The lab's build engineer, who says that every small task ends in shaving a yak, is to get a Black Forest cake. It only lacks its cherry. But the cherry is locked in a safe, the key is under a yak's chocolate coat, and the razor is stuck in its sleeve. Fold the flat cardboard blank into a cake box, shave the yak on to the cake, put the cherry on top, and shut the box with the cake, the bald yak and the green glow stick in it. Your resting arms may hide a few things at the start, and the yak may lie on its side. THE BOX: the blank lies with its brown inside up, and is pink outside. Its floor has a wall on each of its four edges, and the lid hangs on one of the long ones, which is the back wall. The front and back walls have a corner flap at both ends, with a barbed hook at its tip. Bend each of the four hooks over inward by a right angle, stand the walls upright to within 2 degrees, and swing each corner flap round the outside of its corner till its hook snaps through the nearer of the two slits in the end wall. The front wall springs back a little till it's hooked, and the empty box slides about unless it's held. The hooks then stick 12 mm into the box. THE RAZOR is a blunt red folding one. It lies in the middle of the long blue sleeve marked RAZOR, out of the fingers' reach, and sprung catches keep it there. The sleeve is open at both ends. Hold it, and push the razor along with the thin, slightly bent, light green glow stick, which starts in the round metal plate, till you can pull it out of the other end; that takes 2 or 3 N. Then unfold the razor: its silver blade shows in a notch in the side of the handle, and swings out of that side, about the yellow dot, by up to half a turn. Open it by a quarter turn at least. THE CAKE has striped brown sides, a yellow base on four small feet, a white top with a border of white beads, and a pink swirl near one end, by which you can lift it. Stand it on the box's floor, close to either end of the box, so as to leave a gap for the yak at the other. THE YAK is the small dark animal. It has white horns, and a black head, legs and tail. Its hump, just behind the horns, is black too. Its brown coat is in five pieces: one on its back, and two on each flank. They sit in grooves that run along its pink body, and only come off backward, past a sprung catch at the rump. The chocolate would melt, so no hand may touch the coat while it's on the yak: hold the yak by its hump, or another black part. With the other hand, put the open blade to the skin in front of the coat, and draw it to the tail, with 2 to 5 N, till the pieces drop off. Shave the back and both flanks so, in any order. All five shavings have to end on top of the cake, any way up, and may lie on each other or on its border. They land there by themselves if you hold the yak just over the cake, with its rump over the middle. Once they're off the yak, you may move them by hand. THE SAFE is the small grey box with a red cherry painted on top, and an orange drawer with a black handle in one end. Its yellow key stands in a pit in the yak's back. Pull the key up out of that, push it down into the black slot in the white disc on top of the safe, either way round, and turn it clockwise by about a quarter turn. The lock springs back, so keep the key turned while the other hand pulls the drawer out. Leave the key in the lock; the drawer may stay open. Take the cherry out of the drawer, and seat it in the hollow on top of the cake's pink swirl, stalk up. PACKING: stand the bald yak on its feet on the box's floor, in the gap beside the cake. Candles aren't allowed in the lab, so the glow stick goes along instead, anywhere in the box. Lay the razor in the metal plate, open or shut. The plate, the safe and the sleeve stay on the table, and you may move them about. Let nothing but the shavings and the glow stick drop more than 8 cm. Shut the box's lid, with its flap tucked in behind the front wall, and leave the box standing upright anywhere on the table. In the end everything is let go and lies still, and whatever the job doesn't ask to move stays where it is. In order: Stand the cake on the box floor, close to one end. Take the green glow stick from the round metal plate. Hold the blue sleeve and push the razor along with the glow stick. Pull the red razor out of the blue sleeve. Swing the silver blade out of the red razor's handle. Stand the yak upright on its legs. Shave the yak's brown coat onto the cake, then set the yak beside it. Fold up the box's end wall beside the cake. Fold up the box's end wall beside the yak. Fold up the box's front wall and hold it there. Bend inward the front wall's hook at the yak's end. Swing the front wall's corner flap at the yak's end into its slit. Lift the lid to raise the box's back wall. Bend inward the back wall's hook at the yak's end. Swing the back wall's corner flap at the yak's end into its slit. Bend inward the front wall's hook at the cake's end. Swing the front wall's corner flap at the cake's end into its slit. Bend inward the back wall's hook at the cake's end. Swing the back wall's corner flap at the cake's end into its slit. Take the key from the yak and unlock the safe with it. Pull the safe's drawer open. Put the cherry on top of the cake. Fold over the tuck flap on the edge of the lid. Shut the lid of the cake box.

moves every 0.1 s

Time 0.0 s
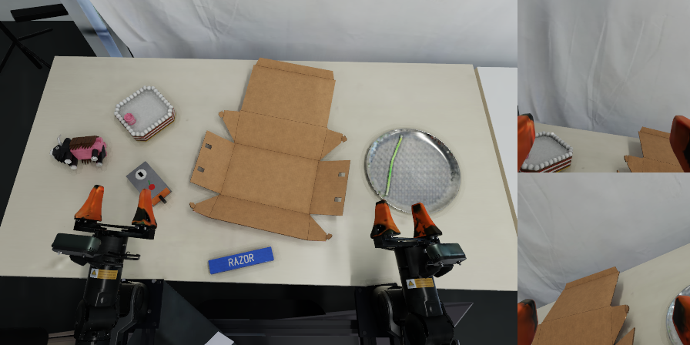C568 R566664296493500600589546506100 L427654302512484598597481485100

R501504507490501496500 L487493510493493506500
R502508513481502493500 L474486520487485511500
R503511519474502490500 L466482525484482514500
R506514521472502489500 L465483525484483515500
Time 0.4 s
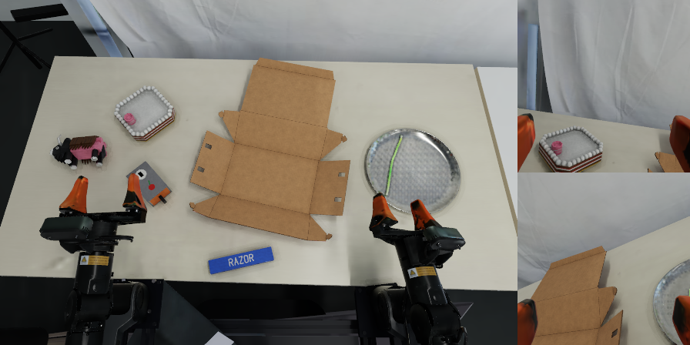C568 R567666300494521598591542496100 L420650308498498600599489502100

R508517523471501489500 L457487531478481516500
R509520524470501489500 L448489537473479518500
R512524524469500489460 L449495539470482518460
R515527524468500489460 L454502537470486516460
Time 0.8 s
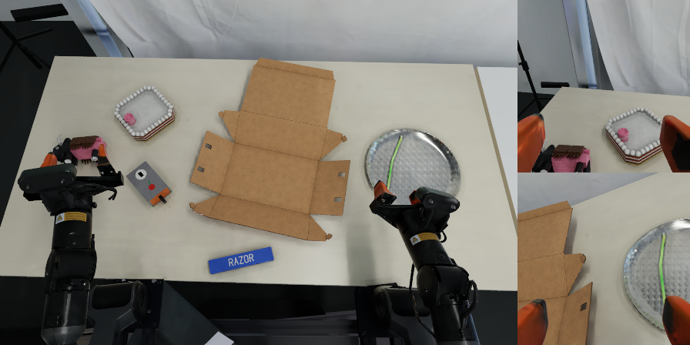C568 R570673307499554584594528483075 L404647320474524594596514523076

R517530523469499490460 L463513535469493512465
R518533523469500492463 L468519535468496509484
R519536521469500493476 L475526535467502506495
R521539519469500494492 L480531536468505503500
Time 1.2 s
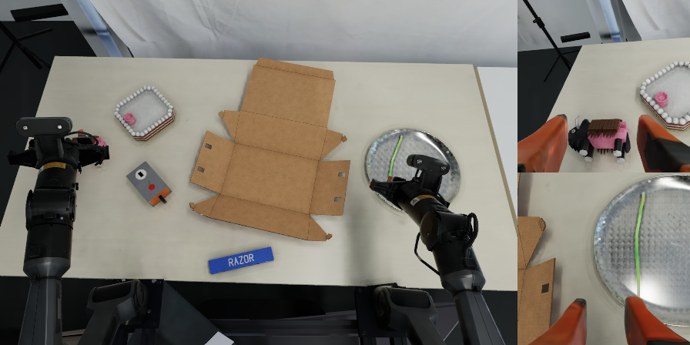C568 R575683315504580560596514476029 L394654332466553578593533518051

R523543516469500495500 L486536536469510501500
R524545514469500496500 L491540537469514499500
R521541510474499496500 L496542536472518496500
R518535506478499497500 L499543537475521494500
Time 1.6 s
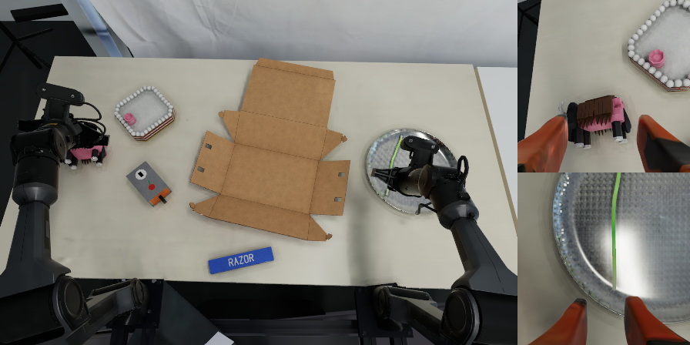C568 R581697319506595531596503472029 L390668345477578558593534491051

R512521502487499498500 L503544537478525491500
R507510500493499499500 L506544536481527489500
R503504500 L510543536486529487500
R502502500499500500500 L512542535490530485500
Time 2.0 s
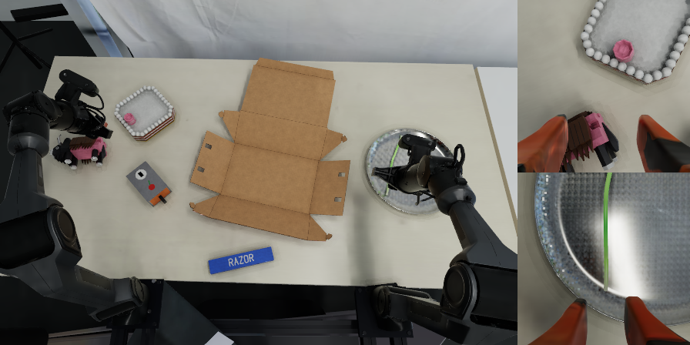C568 R583701320507597524596500473029 L391684357502591542589518457051

R502502500 L513540534495531484500
R502502500 L513538533499532483500
R501502500 L512530527503528484500
R501502500 L511523522505523486500
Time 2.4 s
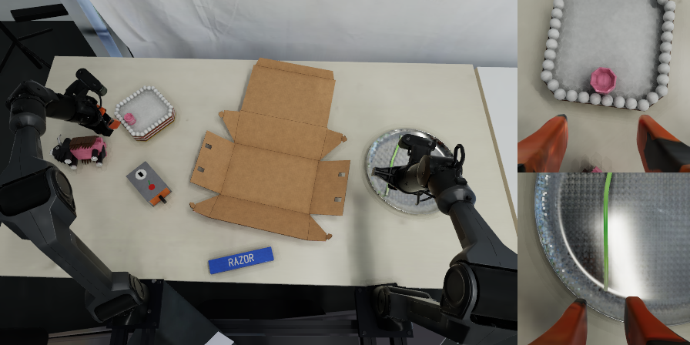C568 R583701320507597524596500473029 L394698367531589535572502431051

R501502500 L508510513504514492500
L505501506503506497500
L503497502
L502496502
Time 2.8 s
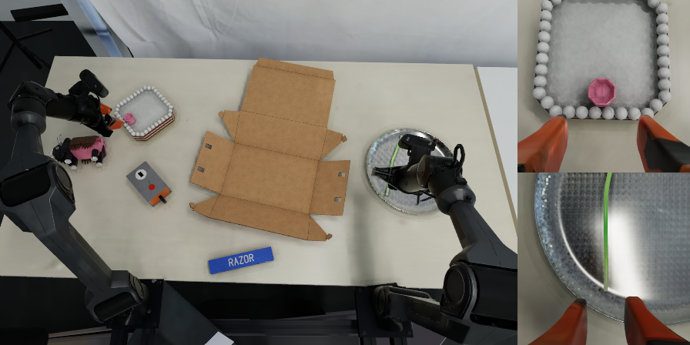C568 R583701320507597524596500473029 L395700369537587534567500426051

L502496502
L502496502
L502496502
L502496502
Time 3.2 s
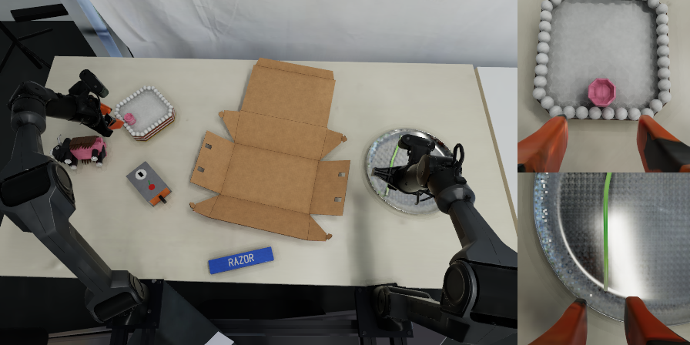C568 R583701320507597523596500473029 L395700369537587534567500426051

L502496502
L502497501
L501497501
L501497500
L501498500
L501498500
L501498500
L501498500
L501498500
L501498500
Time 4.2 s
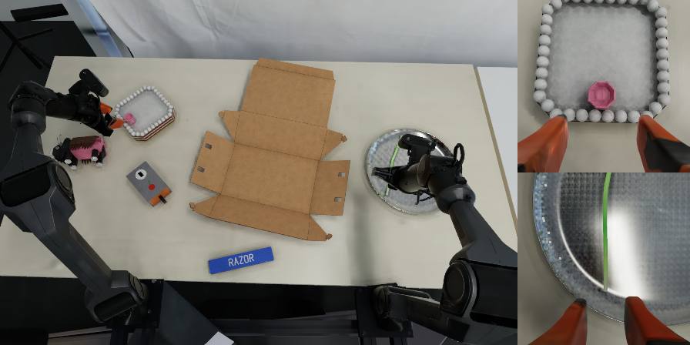C568 R583701320507597523596500473029 L396700369538586534567500426051

hold
hold
hold
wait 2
R502517503 L506515505498500499500
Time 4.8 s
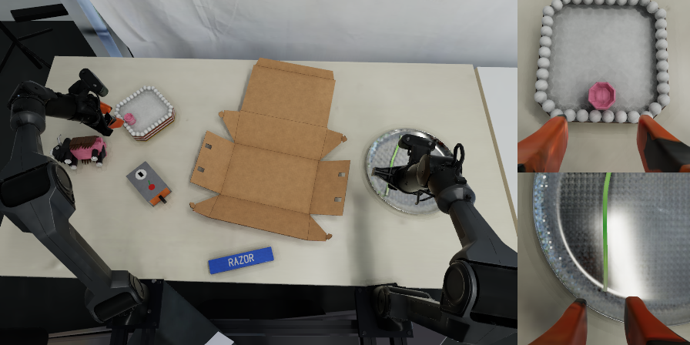C568 R583702320507597523596500472029 L396699369538586535567501426051

R503534505 L512530509497499498500
R505543508 L515539512497499498500
R505545509 L516543514497499499500
R504539510 L514537514
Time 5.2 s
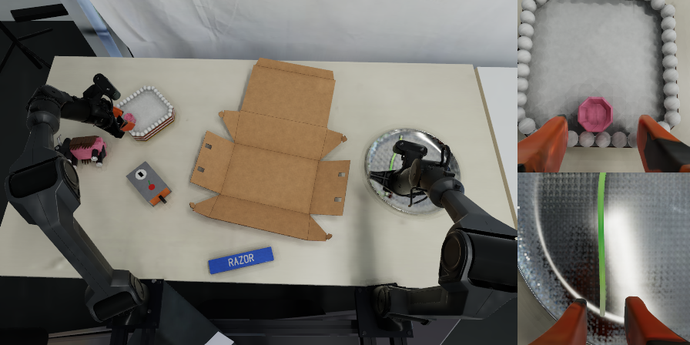C568 R585715322506597522596500472029 L400709372539586532567497426051

R503534510 L511530514
R501521506 L506519509
R500509503 L502511505
R500500500500500500500 L500500500500500500500
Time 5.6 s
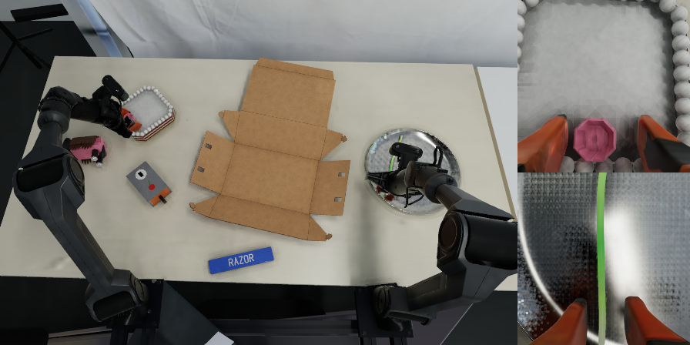C568 R585720324507597522596500472029 L403713374539586532567498426051

R500500500
hold
hold
hold
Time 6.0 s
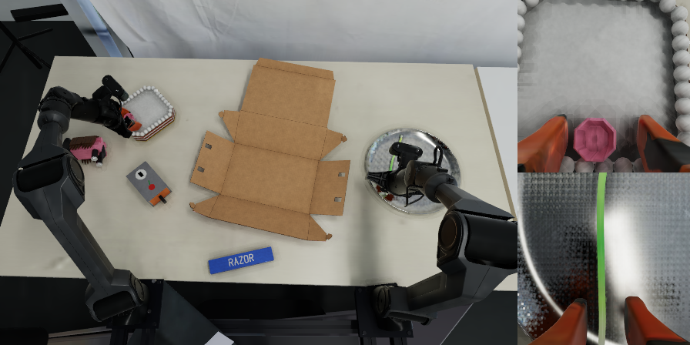C568 R585720324507597522596500472029 L403713374539586532567498426051

hold
R498501500 L496493501501500502500
R497501500 L492485502501501503500
R497501500 L492487502501501503500
R498500500 L494492501
R498501500500499500471 L497498499500500501460
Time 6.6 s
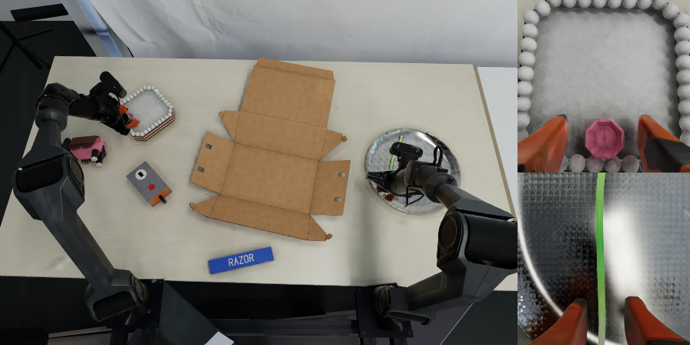C568 R585720324507597522596500472022 L402710376538586534566500425043

R498501500500499500471 L498500498499500501460
R498501500500499500486 L498501498499500501465
R498501499 L498502499499500501475
R497482500 L498485498499500501475
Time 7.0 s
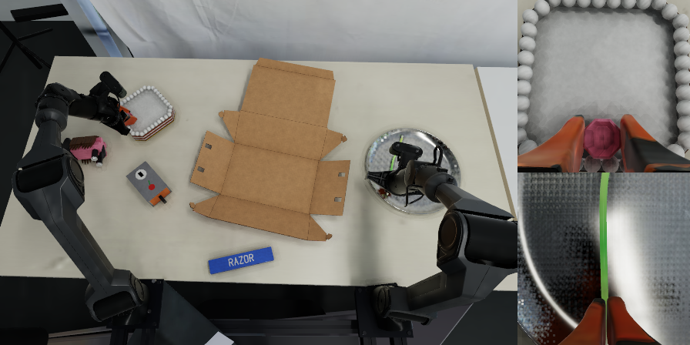C568 R585720324507597522596500472004 L402710376538586534567500425026

R497463502501500500500 L498468497499500501475
R497457502 L498462497
R497460501 L498461498
R497479499 L499477499
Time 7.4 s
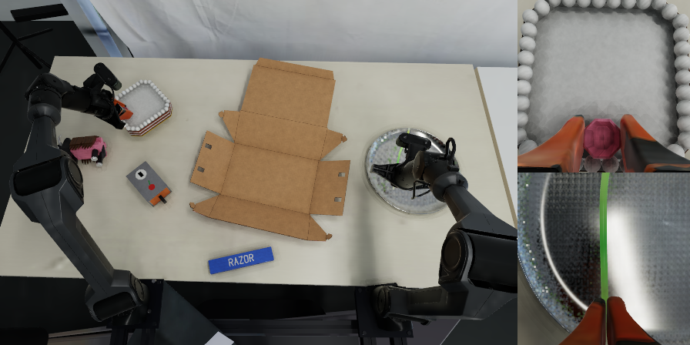C568 R585709325507597522596500471004 L402701375538587533566500425026

R498494498 L499493500
R498499499
R497499499
R497500499 L498499500
R497500499
R497499500
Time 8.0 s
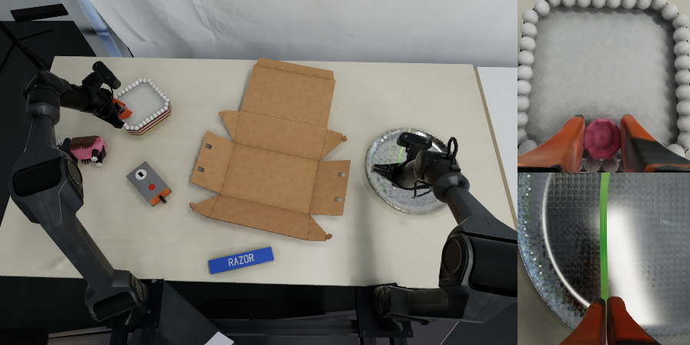C568 R585708324507597522596500471004 L401700375537587533566500425026

R497499500
R497499500
R497499500
R497499500
R497499500
R498499501
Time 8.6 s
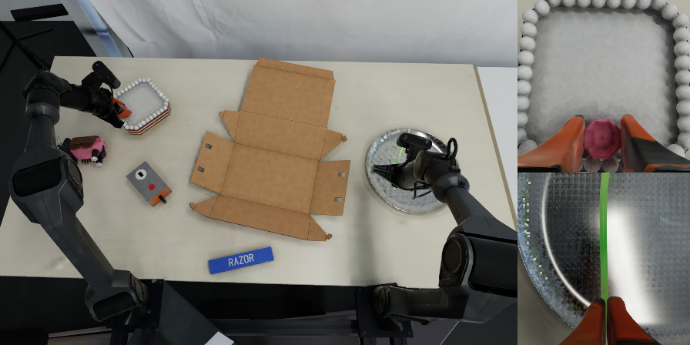C568 R585708324507597522596499471004 L401700375537587533566500425026

R498498501
R499499501
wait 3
L527489488500507498490
L553478477500514498490
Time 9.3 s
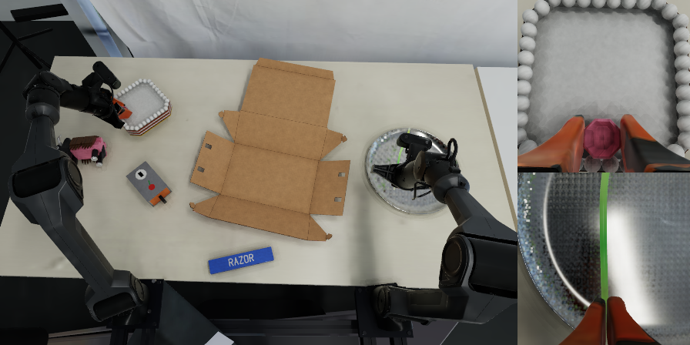C568 R585708324507597522596500471004 L404699373537587532565500424026

L569474473502518499490
L576474475505520499490
L576480473504520498490
L575485471502520498490
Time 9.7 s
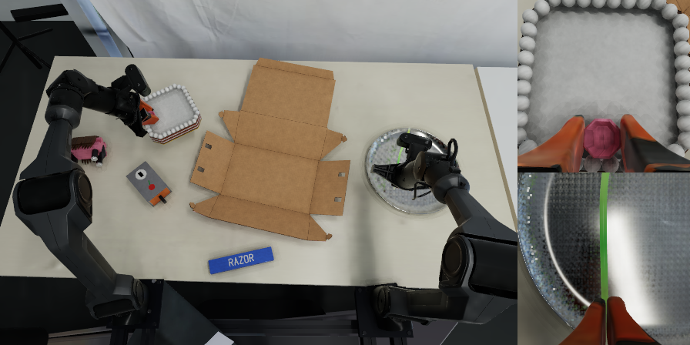C568 R585708324507597523596500471004 L428691364544586525546502411026

L574490470500519499490
L575493470500519499490
L575497470499519499490
L574500470499518499490
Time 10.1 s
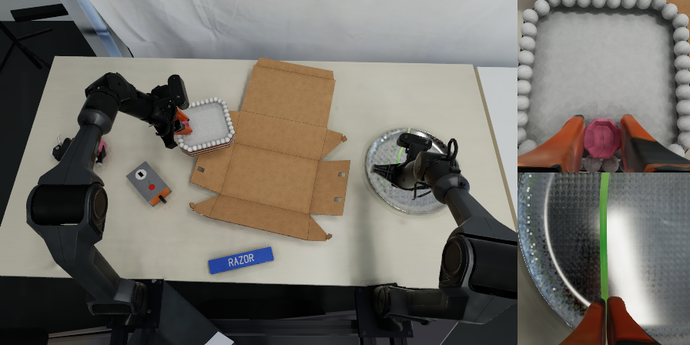C568 R585708324507597523596500471004 L452688354548586514525501403026

L574507471499518498490
L573513472499519499490
L573516475500518498490
L573519477501518498490
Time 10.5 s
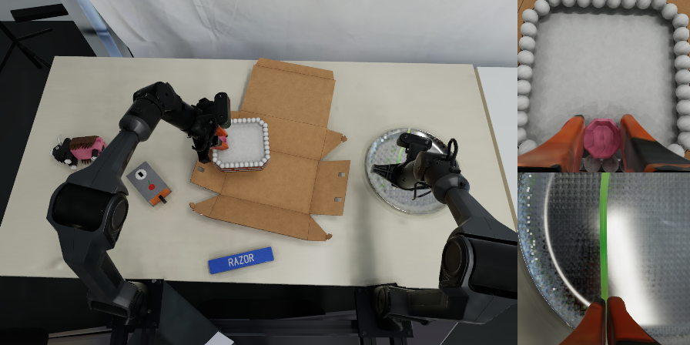C568 R585708324507597523596500471004 L476691344550586502503500400026

L573522477501518498490
L573523478502518498490
L565528480501515498490
L556533482501513498490
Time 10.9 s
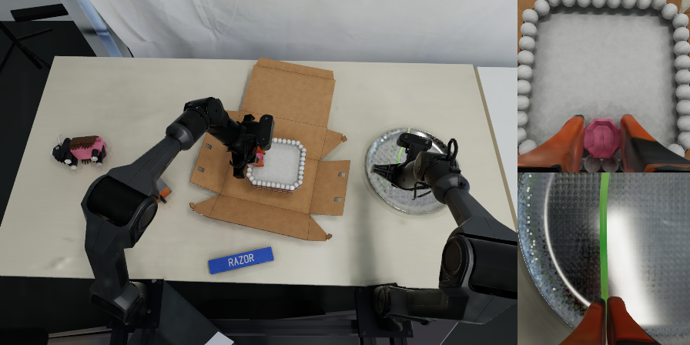C568 R585708324507597523596500471004 L499700335550586492483501402026

L533538486499508500490
L513541491498503500490
L502527497
L500515499
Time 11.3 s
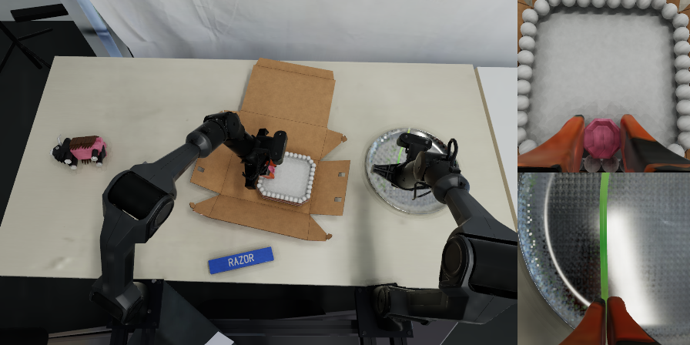C568 R585708324507597523596500471004 L504710332549586489478500403026

R485489490500485501497 L500504500500500499521
R470479480500470503497 L499502500500500500521
R461476475501459504497 L486484495499499502530
R458478474501456504497 L472465490498498504516
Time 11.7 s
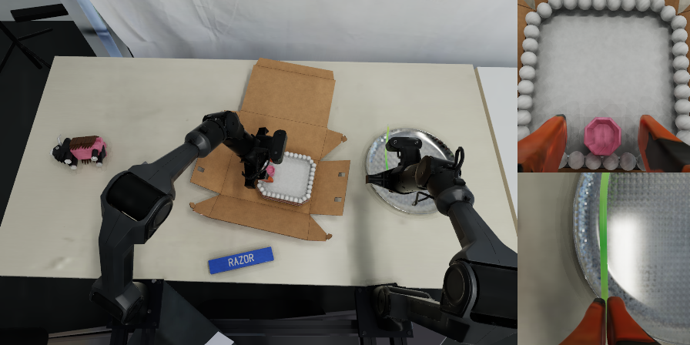C568 R576701320496596526600503503004 L503706332550586490478501402056

R459483474502456504497 L469466468500493509507
R459486475502456504497 L473479447500488515500
R460490475502455504497 L478495431499485518500
R460493475502455504497 L481503427499484519500
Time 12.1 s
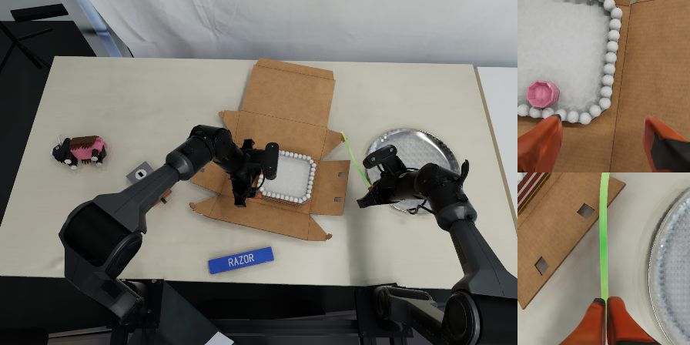C568 R563696313479595524586505551004 L494697315537593495490499401059

R460497475502455504497 L477507425498483521500
R460500474502456504497 L473510423498483522500
R460507474501456504497 L473513425498483522500
R461512473500456504497 L473515426499483522500
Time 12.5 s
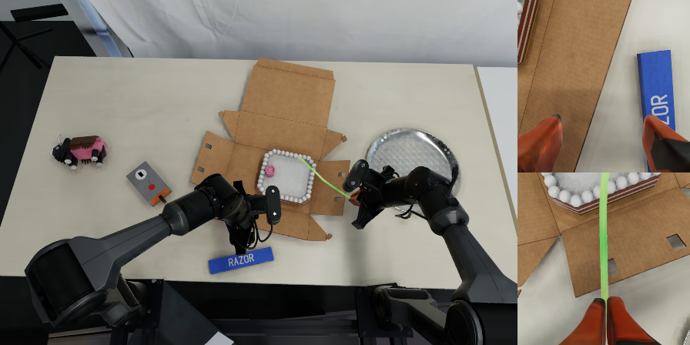C568 R550696306466593515550504587004 L487698289515599499508498400059

R467514478500463504497 L477515439499485519500
R473515482500470503497 L480515452500488516500
R485508491500482502497 L489511474500493509500
R495501499501492500497 L496507490500496504500
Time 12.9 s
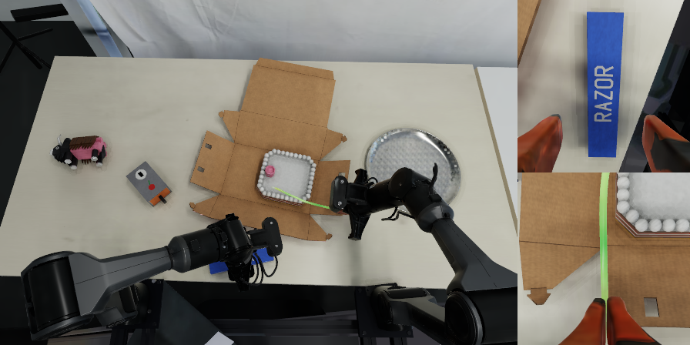C568 R542700302461592505520503598004 L483701274502600500521500402059

L498505498
L497504500
L497504500
R500499502 L497505500
